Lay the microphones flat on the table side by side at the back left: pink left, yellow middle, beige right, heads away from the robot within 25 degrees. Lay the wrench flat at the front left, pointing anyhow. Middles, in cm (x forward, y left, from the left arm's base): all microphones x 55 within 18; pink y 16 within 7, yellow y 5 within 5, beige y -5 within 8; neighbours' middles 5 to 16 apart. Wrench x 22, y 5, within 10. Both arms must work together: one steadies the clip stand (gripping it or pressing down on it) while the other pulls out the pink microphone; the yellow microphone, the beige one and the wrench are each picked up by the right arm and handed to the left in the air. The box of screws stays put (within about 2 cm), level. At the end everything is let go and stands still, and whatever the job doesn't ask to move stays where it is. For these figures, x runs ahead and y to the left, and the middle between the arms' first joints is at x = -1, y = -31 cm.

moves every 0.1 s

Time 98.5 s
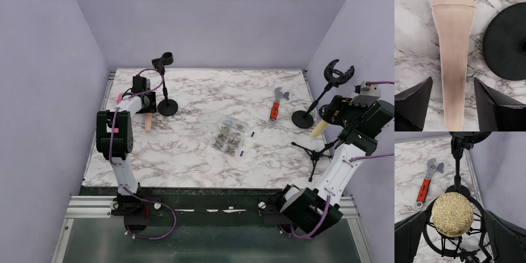C559 R630657374518529594598497482075 L437722418496582558600500506054

R500497500501500500495 L500483507504500500500
R500497500 L499490504
R500498500 L499498500
R500498500 L499503498
L500505498
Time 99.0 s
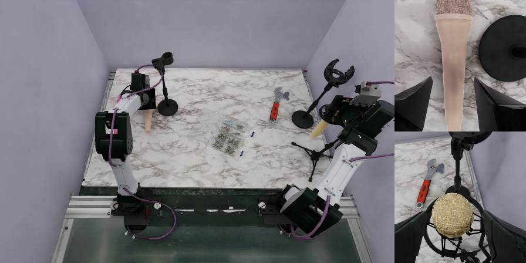C559 R630656374519529594598497482071 L437717420497579561600500506054

R500498500500500499495 L500504499
R500499500500500499495 L499504499
L500504499
L499504499
L500504499
L500504499
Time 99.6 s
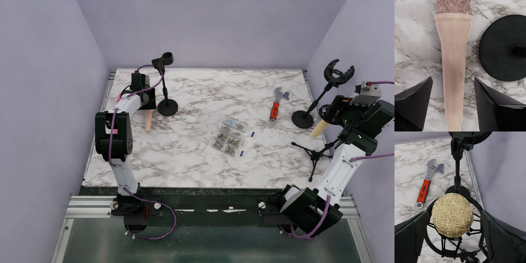C559 R630656374519529594598497481067 L437717420497579561600500506054

R500499500500500499479 L500504499
R500499500500500500479 L500504499
R500499500500500500485 L500504499
L500503499
L500503499
L499503499
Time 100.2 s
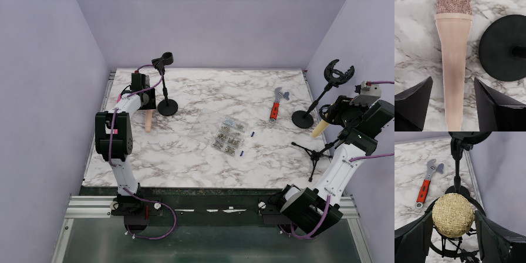C559 R630656374519529594598497481051 L437717420497579561600500506054

R500499500500500500460 L500503499
L500503499
L500503499
L500503499
L500503499
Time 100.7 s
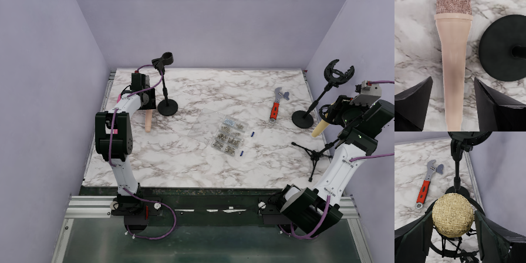C559 R630656374519529594598497481050 L437717420497579561600500506054

L500503499
L500503499
L500503499
L500502500
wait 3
R498495498498500501490 L508489492503505498500
R496489496497500502490 L516477484507510495500
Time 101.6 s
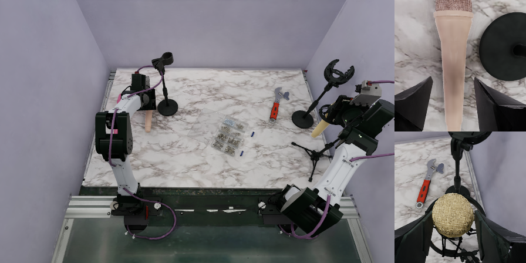C559 R630655374519530594598497481050 L438719418497580560600499505054

R496476496497500501490 L525461470511514493500
R496468497 L531438463517517491500
R496466498497501499490 L537420464523519491500
R496467498497501499490 L541416465525520491500
R494470497496501498490 L545424465524521492507
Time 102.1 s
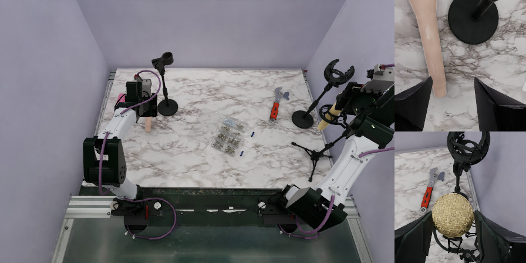C559 R629641375519528594598496481050 L446704404513571569599491490054

R494470496496501498490 L547432464521522493507
R494470496495502497490 L549436465520522494513
R494470496495502496490 L549436465520522494508
R491472496495502495490 L548436462521522494513
R489474495495503494490 L547437460521522494508
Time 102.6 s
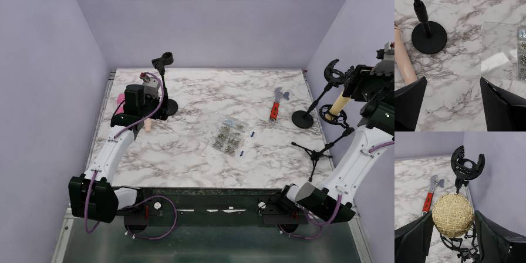C559 R625622375521527594598490481050 L465677390539547579592489462072

R489475494494504493490 L546437460521521495510
R490475494494505492490 L546435461522521495505
R490476494494505492490 L547435462523522494500
R488479494494506492490 L548432464526522493500
R478476498497503494490 L550437468525521493500
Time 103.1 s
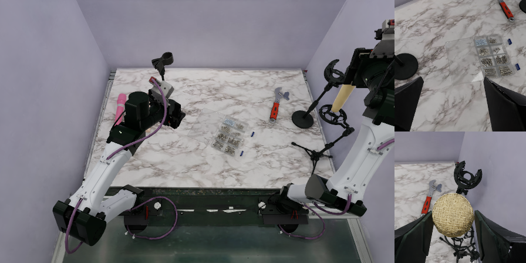C559 R618609375524526594596481481050 L481661377559529575580494440079

R470472502501501497490 L553442472524520493500
R451482507502493505490 L547457479518517495500
R436496510502488512490 L538467486515513496500
R426515512498484520490 L521473495511507497500
R423523513496482525490 L510475500509503497500
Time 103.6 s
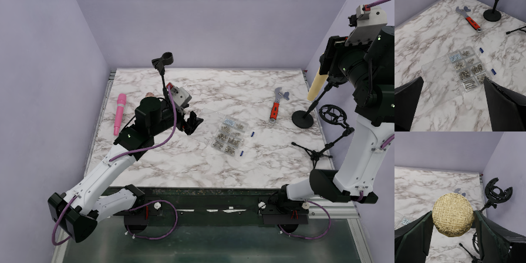C559 R592602379503524597599486501050 L499653367577517562563501422079

R425525512495482528490 L502475501508500497500
R425520513497483530490 L500475501508499496500
R421515512498481531490 L500475501508500497500
R417511512499480532490 L500476501507500497500
R416508511499479533490 L500478500506500497500
